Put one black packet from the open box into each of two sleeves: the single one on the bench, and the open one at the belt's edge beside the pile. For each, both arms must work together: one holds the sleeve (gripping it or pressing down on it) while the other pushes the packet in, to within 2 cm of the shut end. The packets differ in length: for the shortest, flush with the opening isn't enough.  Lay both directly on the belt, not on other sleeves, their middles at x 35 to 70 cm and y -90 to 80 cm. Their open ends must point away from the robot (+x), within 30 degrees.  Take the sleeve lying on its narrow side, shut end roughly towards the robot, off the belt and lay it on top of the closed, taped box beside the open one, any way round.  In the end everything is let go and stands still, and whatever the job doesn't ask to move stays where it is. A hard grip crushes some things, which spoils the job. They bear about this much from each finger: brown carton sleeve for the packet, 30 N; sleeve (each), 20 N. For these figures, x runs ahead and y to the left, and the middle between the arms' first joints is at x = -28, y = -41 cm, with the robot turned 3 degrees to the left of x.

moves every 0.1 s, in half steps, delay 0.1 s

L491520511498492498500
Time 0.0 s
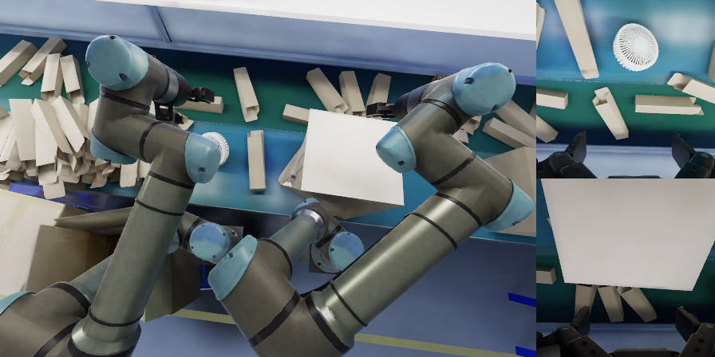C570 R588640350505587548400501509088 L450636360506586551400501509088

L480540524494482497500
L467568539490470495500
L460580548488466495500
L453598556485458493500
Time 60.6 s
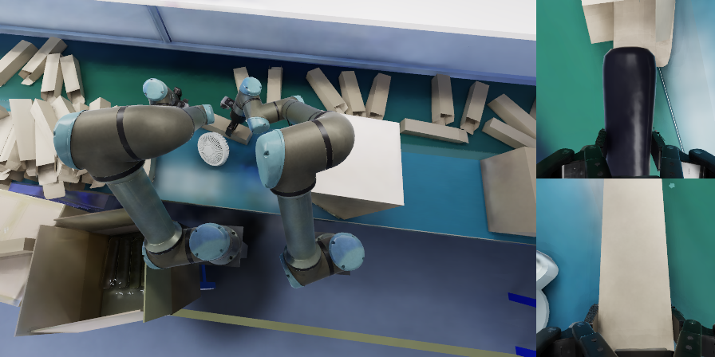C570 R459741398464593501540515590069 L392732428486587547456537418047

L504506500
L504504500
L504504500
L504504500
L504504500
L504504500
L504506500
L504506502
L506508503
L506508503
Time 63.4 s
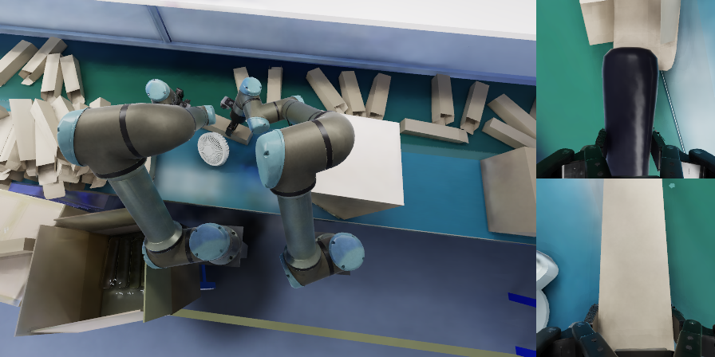C570 R459741398464593501540515590069 L393734429486588546457536417047

L496502500
L496500502
L494500503
L496500502
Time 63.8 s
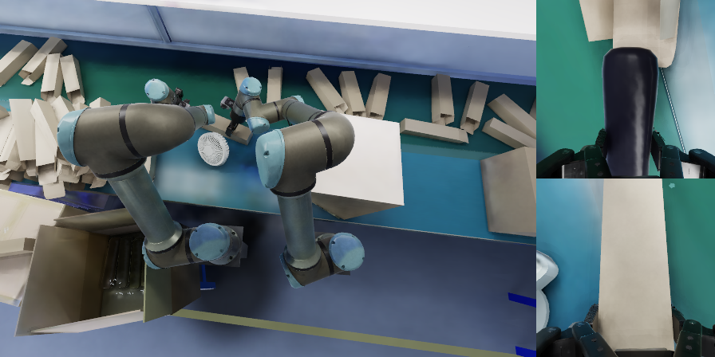C570 R459741398464593501540515590069 L392734429486588546457536417047

hold
L498502500500498502490
L500502500
hold
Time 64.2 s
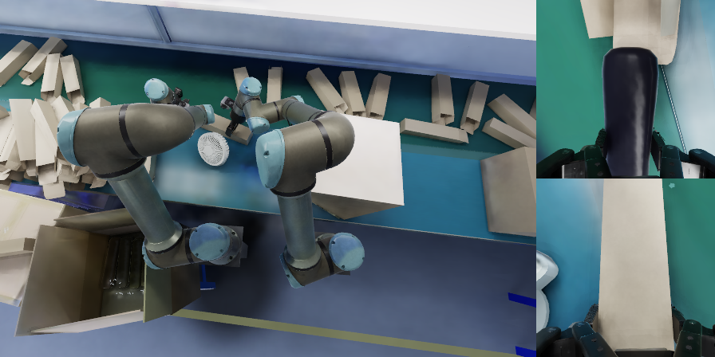C570 R459741398464593501540515590069 L392734429485588546457536417047

L502500500500500502490
hold
L500498498502500504490
hold
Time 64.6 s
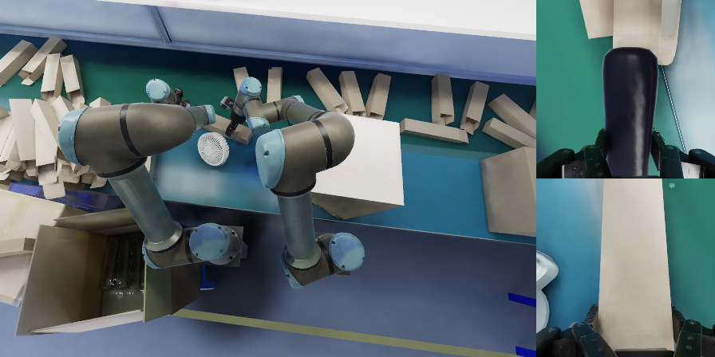C570 R459741398464593501540515590069 L392734429484587546457536417047

hold
L500496502
L500496502502498502490
L500496502
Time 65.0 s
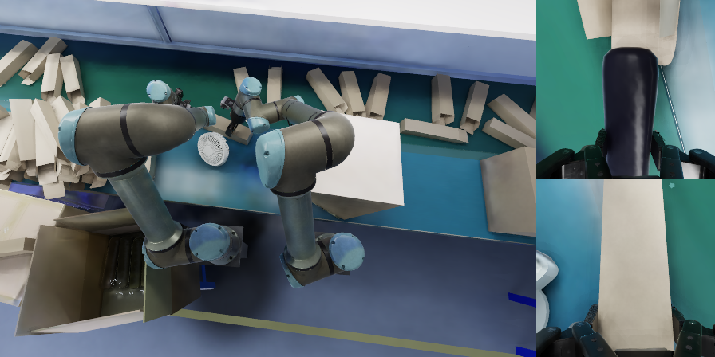C570 R459741398464593501540515590069 L392734429484587546456536417047

L500496502502498504490
L500498500
L502498500
L500498500502500502490
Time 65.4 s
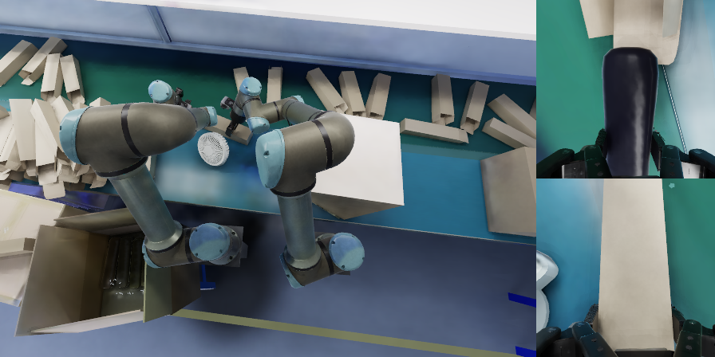C570 R459741398464593501540515590069 L392734429482586547457536417047

hold
L500498500
L502500500500498502490
L504500498
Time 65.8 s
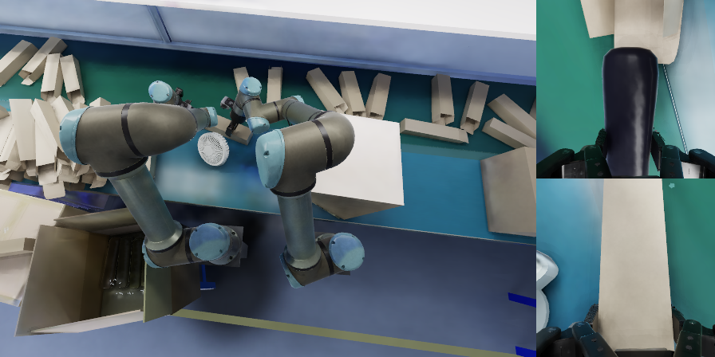C570 R459741398464593501540515590069 L392733429481586548456536418047

L504500498
L504500498
L504500500
L506500497
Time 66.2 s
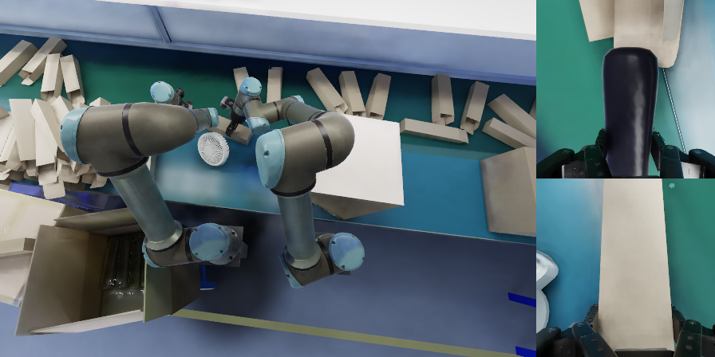C570 R459741398464593501540515590069 L393734429480586548457536417047

L506498497
L504498498
L504498500
L504500500
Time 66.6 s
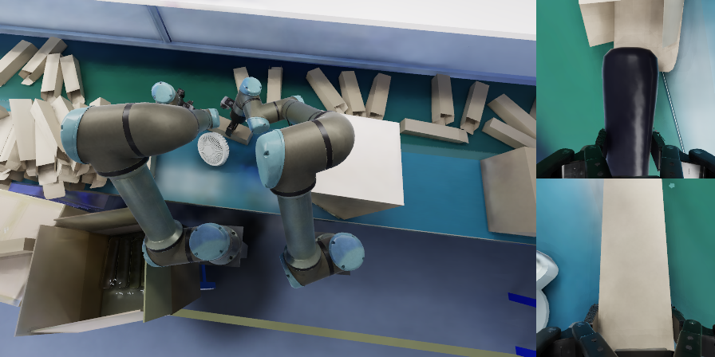C570 R459741398464593501540515590069 L394734428480586548457536417047

L506500497
L504500498
L504500498
L504500500
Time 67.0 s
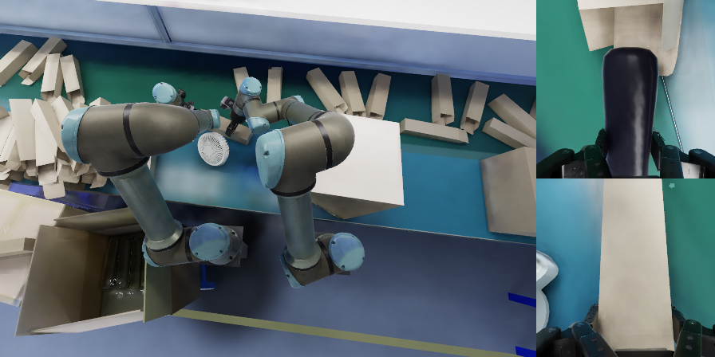C570 R459741398464593501540515590069 L395734428480586548457536417047

L506500499
L506498497
L506498497
L504500498
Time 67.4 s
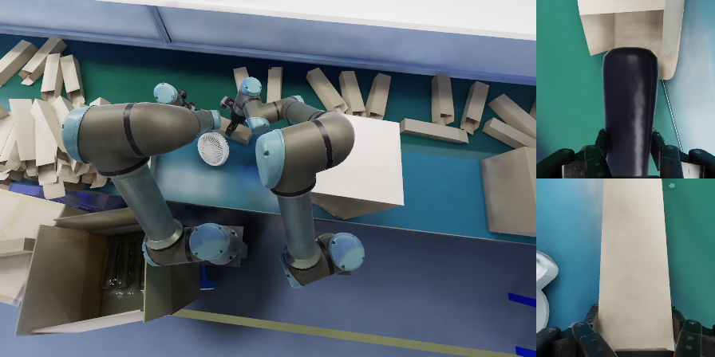C570 R459741398464593501540515590069 L396734428480586548457536417047

hold
L502500500
L504500498
L506500497
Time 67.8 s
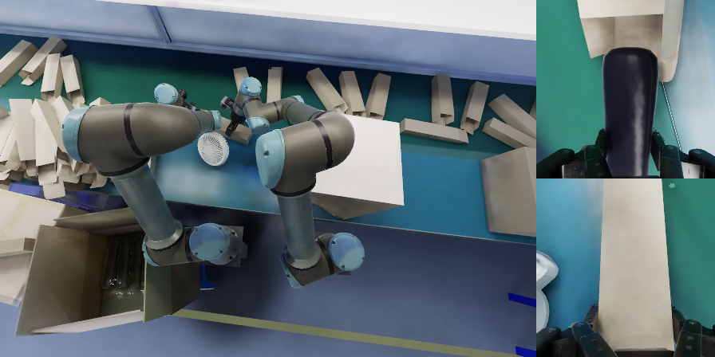C570 R459741398464593501540515590069 L396734427480586548457536417047

L506500497
L506500499
L504500498
L504500498
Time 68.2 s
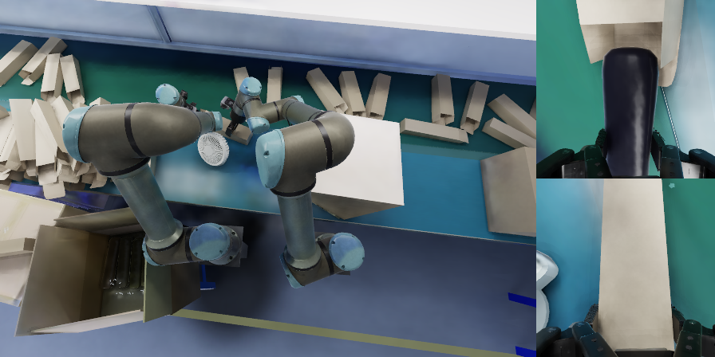C570 R459741398464593501540515590069 L397735427480586548457536417047

L504500498
L506500499
L504498500
L504498500
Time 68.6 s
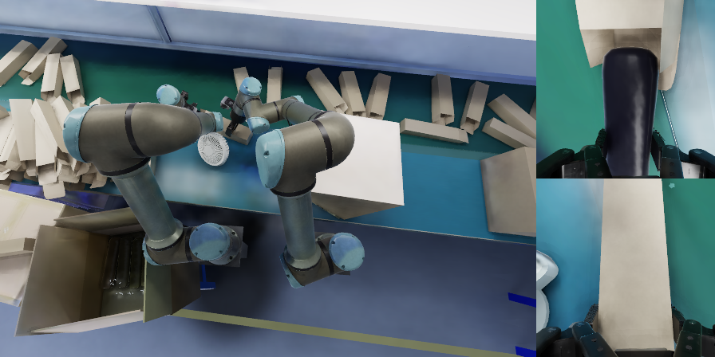C570 R459741398464593501540515590069 L398735426480586548457536417047

L504498498
L506500497
L504500498
L504500498
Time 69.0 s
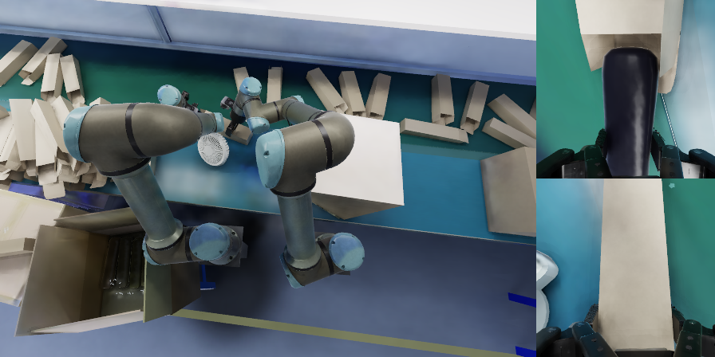C570 R459741398464593501540515590069 L399735426480586548457536417047

L504500498
L506500497
L506500499
L506500497
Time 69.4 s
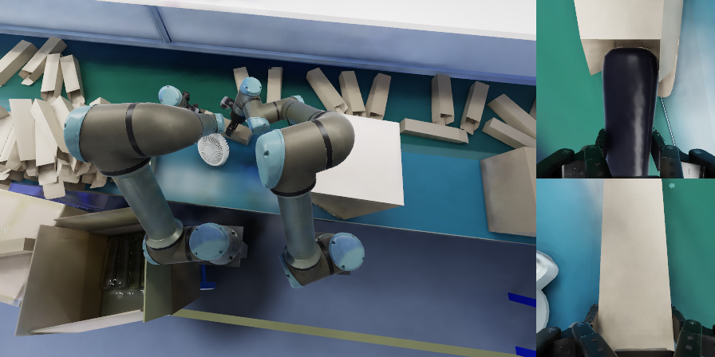C570 R459741398464593501540515590069 L399735426480586548457536417047

hold
L502500498
L504498500
L504500500
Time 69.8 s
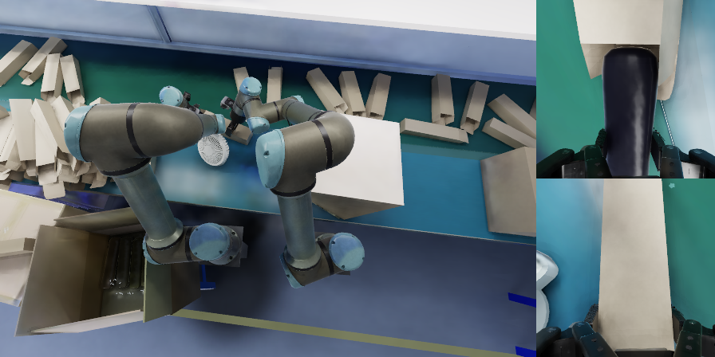C570 R459741398464593501540515590069 L400736425480586548457536417047

L506500497
L504500498
L506500497
L504500500
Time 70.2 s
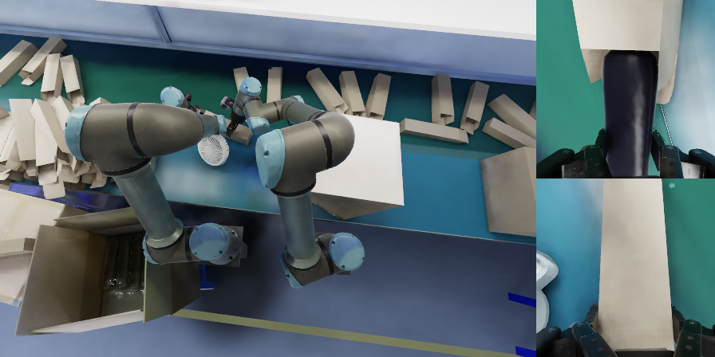C570 R459741398464593501540515590069 L401736425480586548457536417047

L506500497
L504500498
L504500498
L502500500
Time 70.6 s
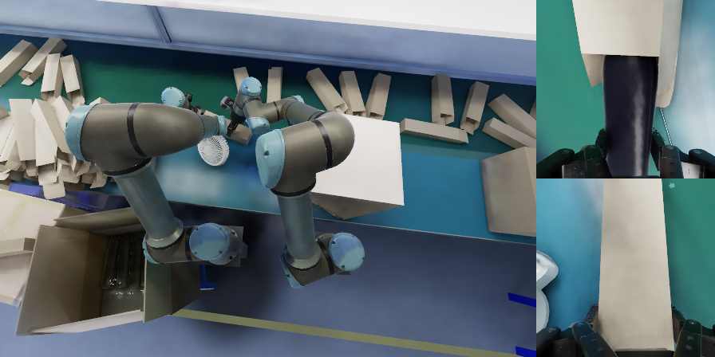C570 R459741398464593501540515590069 L402736425480586548457536417047

L504500498
L504500498
L506500497
L506500499
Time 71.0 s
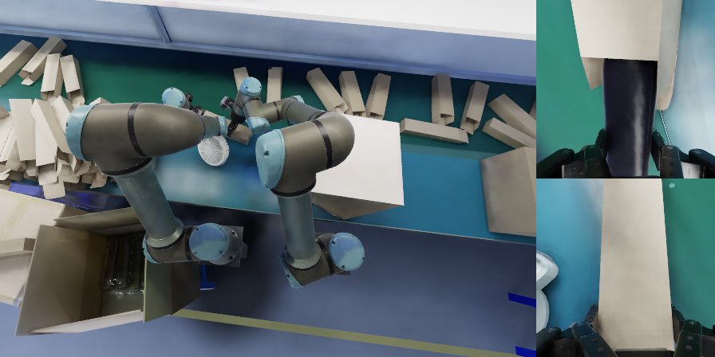C570 R459741398464593501540515590069 L403736424480586548457536417047

L506500497
L504500498
L504500498500500498490
L504498500
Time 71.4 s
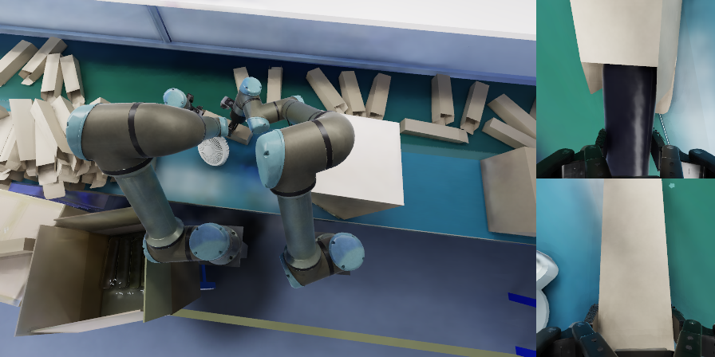C570 R459741398464593501540515590069 L404736424480586548457536417047

L504500498
L502498498
L504500498
L506500499
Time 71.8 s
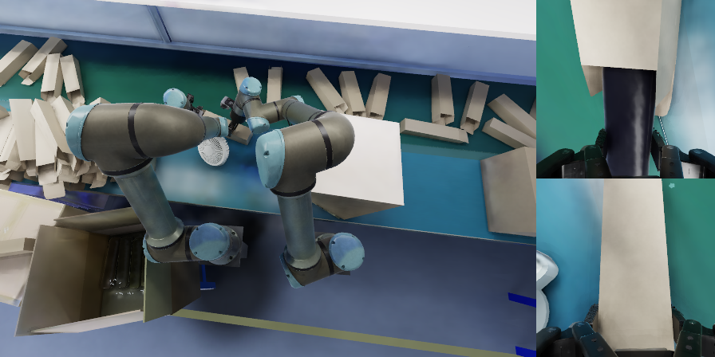C570 R459741398464593501540515590069 L404736423481586547457536417047

L506500497
L506500497
L504500498
L504500500
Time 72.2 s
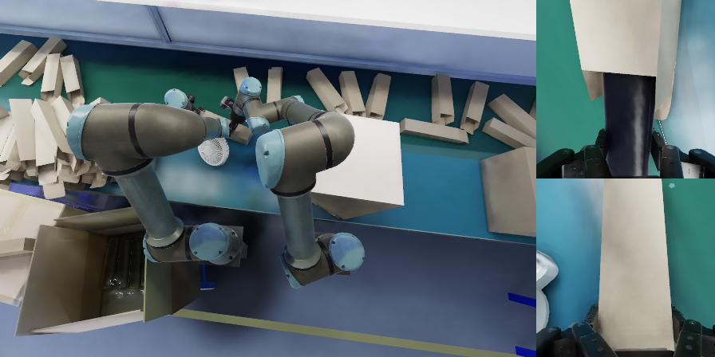C570 R459741398464593501540515590069 L405737423481586547457536417047

L504500498500500498490
L506500497
L504500498
L502500498
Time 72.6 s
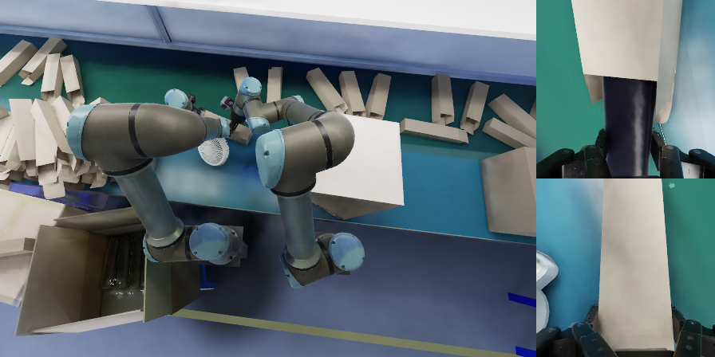C570 R459741398464593501540515590069 L406737423482586547457536417047

L504500498
L506500497
L506500497
L504500498
